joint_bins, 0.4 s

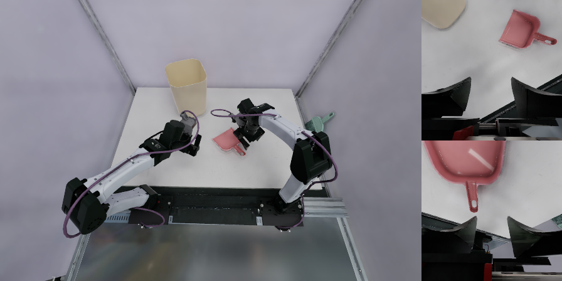R joints 27 101 79 -61 3 -13, 291 -177 101, 15 1 -99, 63 -77 9, 72. L joints -35 64 44 -21 -3 -7, 258 127 140, 64 -39 -66, -48 -88 5, 96. Camera -121 12 835, 50 2 -87, 2 -100 -1

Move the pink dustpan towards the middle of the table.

135 127 122 137 125 144 192 128 128 128 128 128 128 255
